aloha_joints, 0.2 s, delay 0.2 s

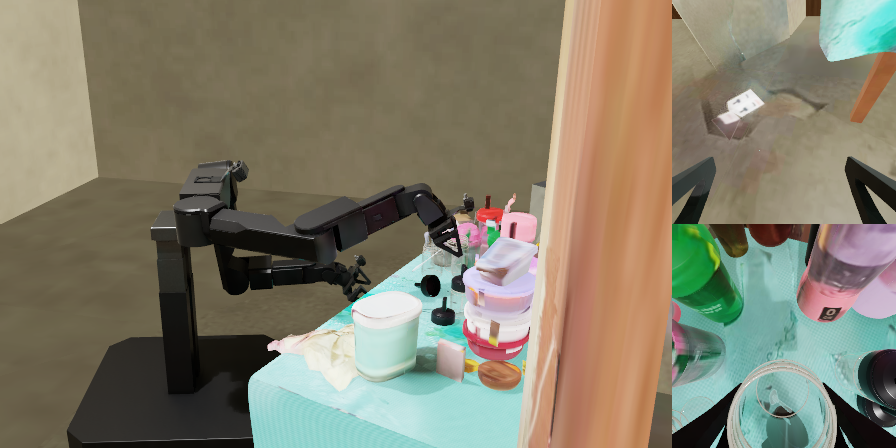R joints -93 33 78 -61 -76 -35 70, 793 -296 136, 58 -8 -81, -14 -99 0, 57. L joints 6 -8 -1 87 -1 0 -34, 616 261 -244, 86 8 -50, 0 -99 -15, 99. Torso joints 240. Base. Camera 399 -2004 832, 4 94 -34, 100 -4 0
[0.112, -0.139, -0.013, 1.514, -0.010, -0.003, -0.586, 0.99, -1.628, 0.569, 1.364, -1.065, -1.334, -0.613, 1.230, 0.57, 0.240, 0.000, 0.000, 0.000]

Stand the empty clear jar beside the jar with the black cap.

[0.112, -0.139, -0.013, 1.514, -0.010, -0.003, -0.586, 0.99, -1.650, 0.564, 1.396, -1.066, -1.283, -0.825, 1.267, 0.46, 0.240, 0.000, 0.000, 0.000]
